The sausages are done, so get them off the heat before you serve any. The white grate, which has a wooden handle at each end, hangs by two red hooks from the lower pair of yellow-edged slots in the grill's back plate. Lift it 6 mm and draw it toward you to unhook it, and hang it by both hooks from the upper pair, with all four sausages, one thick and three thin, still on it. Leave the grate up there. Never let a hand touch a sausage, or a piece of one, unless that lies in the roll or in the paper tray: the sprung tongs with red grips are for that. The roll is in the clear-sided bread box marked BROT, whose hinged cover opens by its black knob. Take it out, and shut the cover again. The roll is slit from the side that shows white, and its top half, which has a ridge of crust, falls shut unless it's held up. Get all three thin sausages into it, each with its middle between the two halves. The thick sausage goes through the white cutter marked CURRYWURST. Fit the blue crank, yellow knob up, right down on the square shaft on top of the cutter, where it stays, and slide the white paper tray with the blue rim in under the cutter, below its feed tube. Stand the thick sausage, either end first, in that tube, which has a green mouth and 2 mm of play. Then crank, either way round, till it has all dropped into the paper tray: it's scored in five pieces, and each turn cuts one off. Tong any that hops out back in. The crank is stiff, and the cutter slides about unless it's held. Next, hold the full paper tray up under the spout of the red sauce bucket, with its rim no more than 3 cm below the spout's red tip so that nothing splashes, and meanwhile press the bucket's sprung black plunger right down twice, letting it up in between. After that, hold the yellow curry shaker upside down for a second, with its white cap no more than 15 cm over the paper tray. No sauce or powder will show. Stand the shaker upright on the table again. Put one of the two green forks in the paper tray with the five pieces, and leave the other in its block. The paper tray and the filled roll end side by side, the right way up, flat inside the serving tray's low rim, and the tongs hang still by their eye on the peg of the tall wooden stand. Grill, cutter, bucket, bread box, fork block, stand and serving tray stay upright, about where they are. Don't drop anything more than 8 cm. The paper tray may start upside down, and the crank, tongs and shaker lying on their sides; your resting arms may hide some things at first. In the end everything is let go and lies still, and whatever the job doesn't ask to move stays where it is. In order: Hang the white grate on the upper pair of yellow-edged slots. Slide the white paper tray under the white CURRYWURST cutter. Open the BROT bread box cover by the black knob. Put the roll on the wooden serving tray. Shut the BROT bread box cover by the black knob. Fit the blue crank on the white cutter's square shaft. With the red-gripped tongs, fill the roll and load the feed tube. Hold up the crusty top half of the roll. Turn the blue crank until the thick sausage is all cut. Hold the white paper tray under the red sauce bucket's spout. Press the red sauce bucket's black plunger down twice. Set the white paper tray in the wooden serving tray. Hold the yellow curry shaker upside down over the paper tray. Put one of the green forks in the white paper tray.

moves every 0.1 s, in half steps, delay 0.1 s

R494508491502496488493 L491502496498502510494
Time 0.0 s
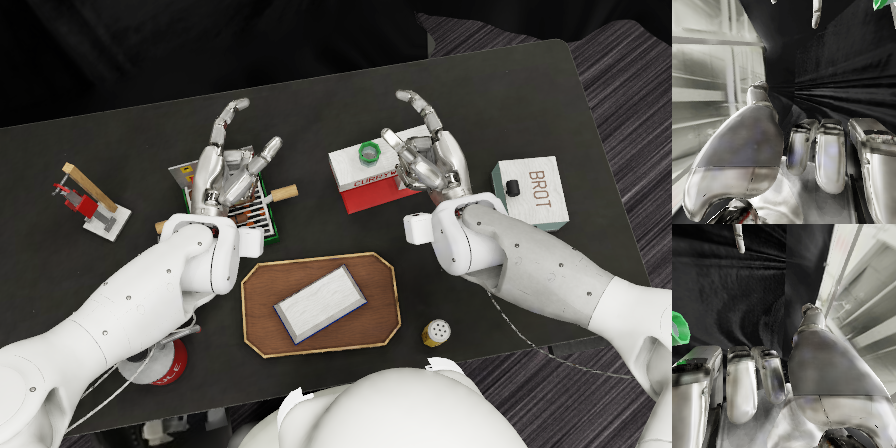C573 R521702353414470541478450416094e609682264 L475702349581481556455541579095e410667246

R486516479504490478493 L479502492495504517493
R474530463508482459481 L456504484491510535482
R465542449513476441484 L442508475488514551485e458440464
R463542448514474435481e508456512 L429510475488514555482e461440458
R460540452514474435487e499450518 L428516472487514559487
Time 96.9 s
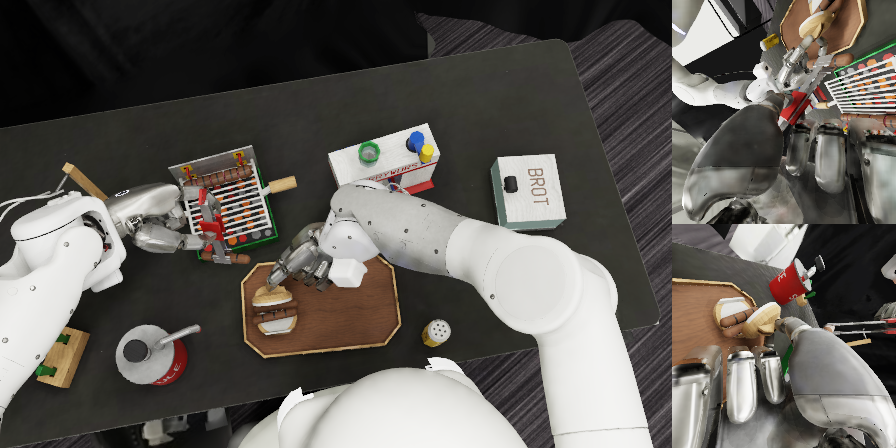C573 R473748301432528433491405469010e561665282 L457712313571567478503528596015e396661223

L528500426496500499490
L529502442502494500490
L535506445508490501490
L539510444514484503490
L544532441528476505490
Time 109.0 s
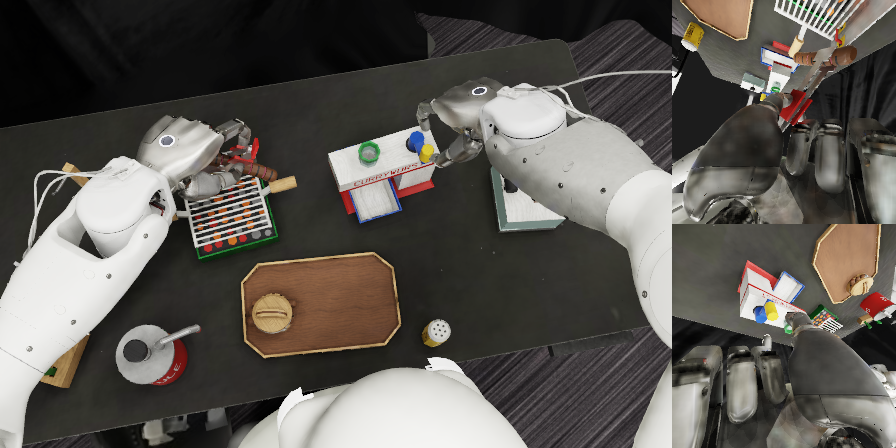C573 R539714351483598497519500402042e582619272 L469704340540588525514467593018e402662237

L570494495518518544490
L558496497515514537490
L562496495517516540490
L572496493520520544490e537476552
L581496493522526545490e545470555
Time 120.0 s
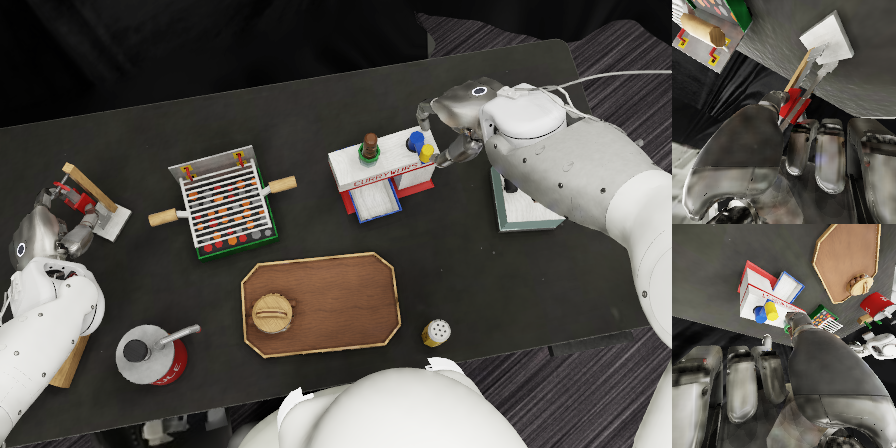C573 R539714351483598497519500402042e582619272 L393739334522572566410489542025e397665225

hold
hold
hold
L500500500500500500516
L500500500500500500516
L500500500500500500509
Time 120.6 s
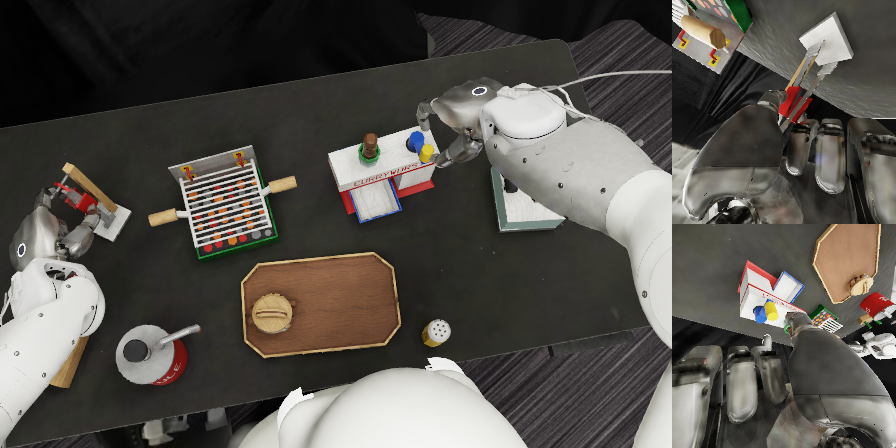C573 R539714350483598497519500402042e582619272 L393739334523572566410489542036e397665225

hold
hold
hold
hold
L498500498500500500512
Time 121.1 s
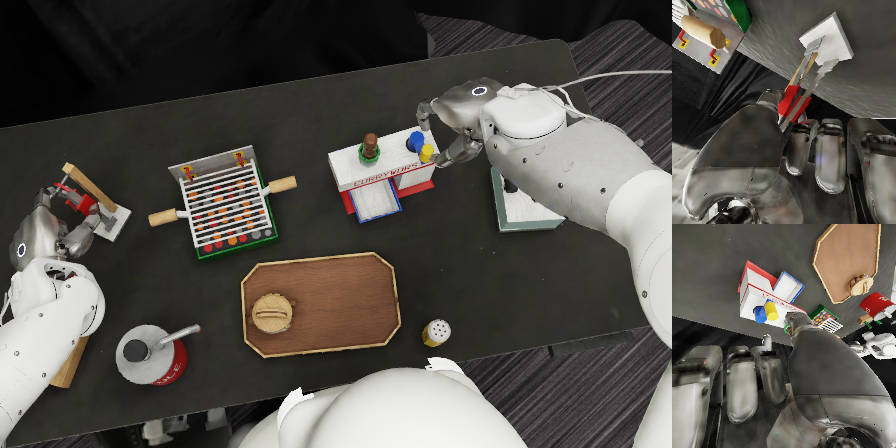C573 R539714350483598497519500402042e582619272 L393739334523572566410489542041e397665224

L499498496500500500512
L490494478500500500507
L481490460
L485466461500500498508
L494446464503500496508
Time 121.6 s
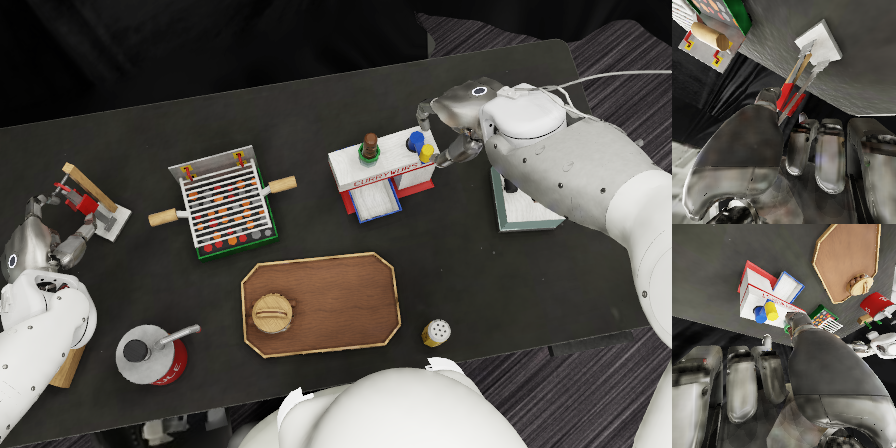C573 R539714350483598497519500402042e582619272 L391737328523571566410490543054e395662220

L510416481505500493520
L525392497508500491517
L556400506505502495518
L583418511502506498512
L602448519500510502509
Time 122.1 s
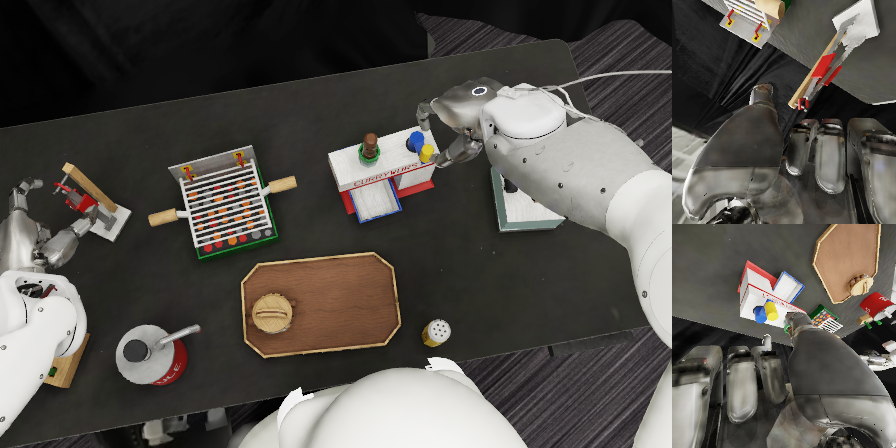C573 R539714350483598497519500402042e582619272 L401714326528567568410493544083e392651212

L611472525497512506505
L619488526494514509500
L623496527492516509500
L636488536493516513500e569364655
L643482539494518519500e599358667
